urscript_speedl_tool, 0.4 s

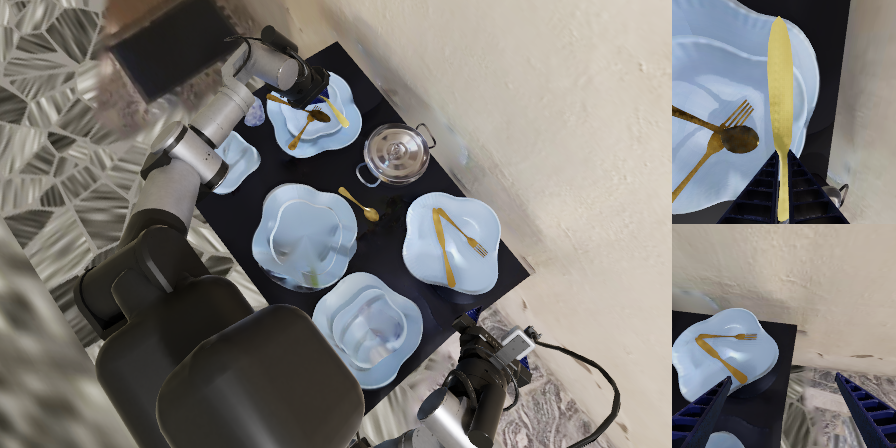R 338 880 9, 54 59 61, 73 4 -68, 103. L -30 1007 609, 39 87 29, 72 -49 50, 10. Camera 1098, 0 97 25, 100 0 0

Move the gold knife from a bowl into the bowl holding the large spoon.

speedl(in_tool([0.000, 0.000, 0.000, 0.00, 0.00, 0.00]), a=5) # right
rq_move(0) # right
speedl(in_tool([-0.001, -0.024, 0.036, 0.00, 0.00, 0.00]), a=5) # left
rq_move(255) # left
